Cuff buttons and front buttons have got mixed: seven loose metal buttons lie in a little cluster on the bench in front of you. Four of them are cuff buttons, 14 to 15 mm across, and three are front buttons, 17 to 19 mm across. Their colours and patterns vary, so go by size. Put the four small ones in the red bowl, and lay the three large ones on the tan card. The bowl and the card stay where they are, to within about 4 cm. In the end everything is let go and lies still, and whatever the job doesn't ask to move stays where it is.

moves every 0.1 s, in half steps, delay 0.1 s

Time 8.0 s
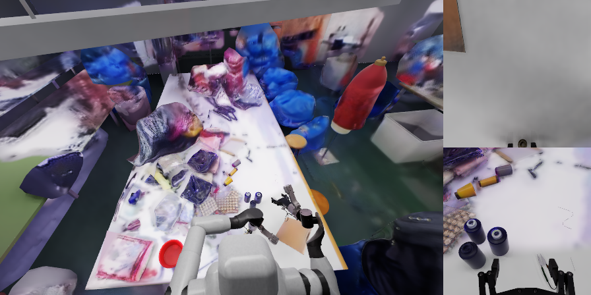C546 R583760388471556577593499536071e609746262 L538807344500600501443501418026e466714322

L503508495
L503508495
L501508498
L502508496
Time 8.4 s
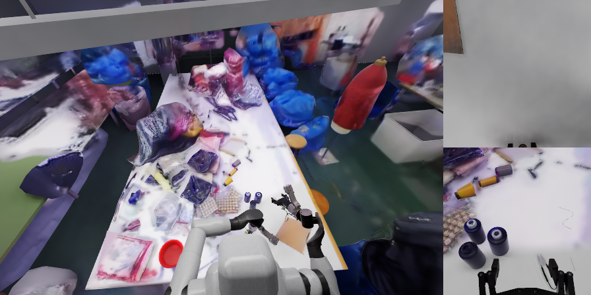C546 R583760388471556577593499536071e609746262 L538808343500600501443500418026e467717321

L501506498
L500506496
L501506498
L501508498
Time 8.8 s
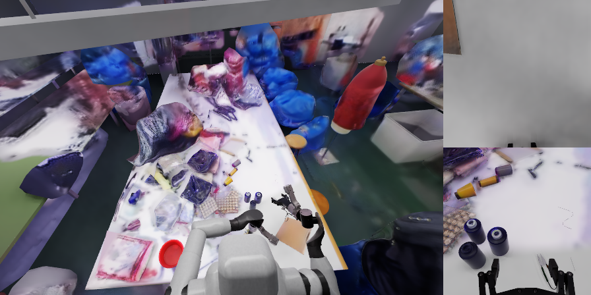C546 R583760388471556577593499536071e609746262 L538810344500600501443501418026e467719320

L500508496
L500500500
hold
hold
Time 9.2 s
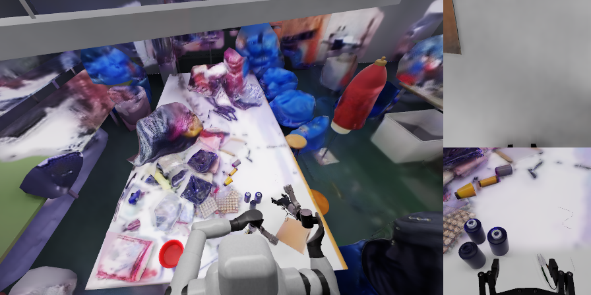C546 R583760388471556577593499536071e609746262 L538810344500600500443500418026e467720319

hold
L501502498
L500504496
L501504494500500500474
L500504496500500500474
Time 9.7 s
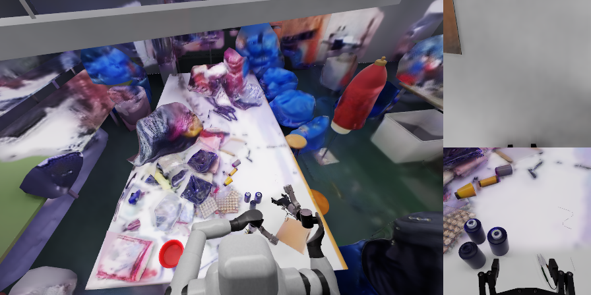C546 R583760388471556577593499536071e609746262 L539810343500600500443500418015e467721319

L500502500500500500486
L499502502500500500488
L499502502502500501488
L500500500502500501488
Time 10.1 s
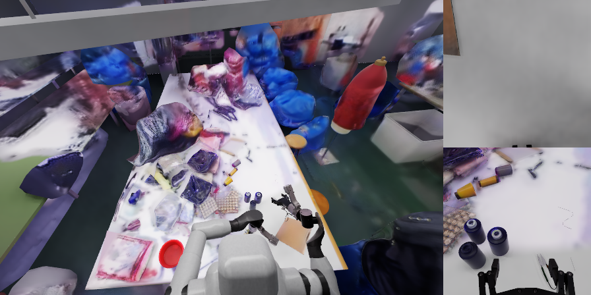C546 R583760388471556577593499536071e609746262 L539810343500600501443501418013e467721319

L499488497
L499476497
L501460503e492462521
L500452504e493452523
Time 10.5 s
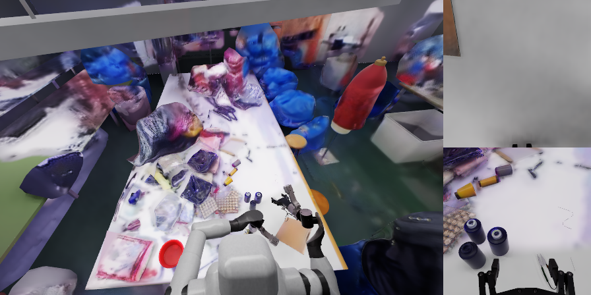C546 R583760388471556577593499536071e609746262 L539807341500600499444499417013e466719320

L497468512
L498488508
L498498504
hold
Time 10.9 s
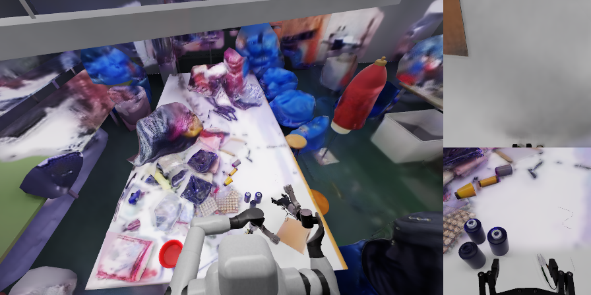C546 R583760388471556577593499536071e610746262 L539803343500600501443500418013e464714322

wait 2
R492504494499490493460 L478486496
R484508488499480488460 L456474490500496500490
R479512483498476486472 L444470488
R478516481496478485491 L438468485e433462514
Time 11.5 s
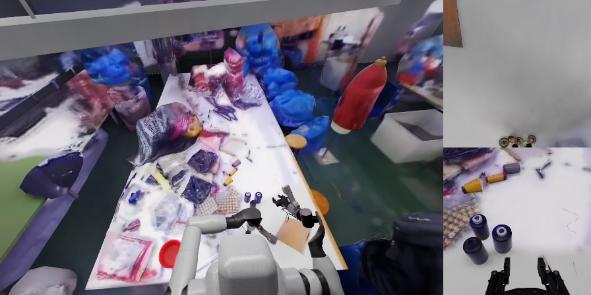C546 R580761386466559573588494546032e614743262 L532799341499600501445500417013e457712324

R479514483497480488500 L443470485500498500490e438456512
R477512482499480488500 L436472493
R478514481498478486500 L434476485500498500490
R480512481498480486500 L438480485
